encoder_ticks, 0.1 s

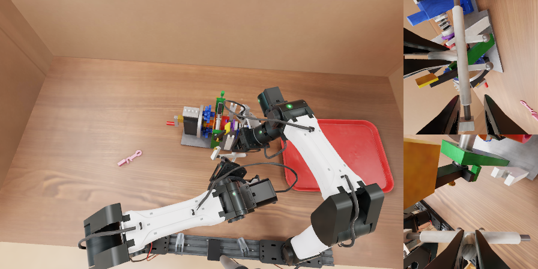R joints 19 104 89 -73 -36 0, 295 -46 177, -15 57 -81, 29 -76 -58, 13. L joints -69 92 72 -55 -50 49, 240 -3 194, 77 13 -62, -61 40 -68, 27. Camera 36 57 868, 40 1 -92, 7 -100 2
2265,3228,3064,1220,1640,2044,13,1263,3093,2864,1421,1477,2609,27

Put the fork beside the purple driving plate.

2264,3230,3068,1213,1634,2042,0,1213,3086,2924,1317,1468,2498,28
